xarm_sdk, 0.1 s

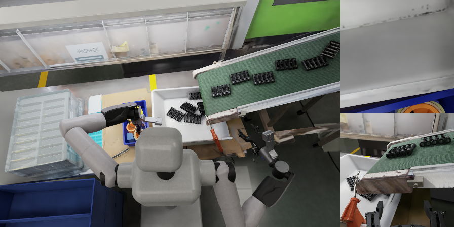R 263 -426 274, 90 36 -24, 37 -93 0, 70. L 367 179 49, 1 -1 -100, -100 8 -1, 30. Camera -179 -27 1287, 48 1 -88, -2 -100 -2
right.set_servo_cartesian([262.5, -425.7, 274.2, 179.3, -76.1, 22.2])
right.set_gripper_position(850)
left.set_servo_cartesian([367.5, 178.8, 48.9, -179.5, -0.3, -94.5])
left.set_gripper_position(360)

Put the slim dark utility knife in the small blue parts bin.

left.set_servo_cartesian([365.8, 179.8, 74.6, -179.8, -0.3, -94.5])
left.set_gripper_position(357)
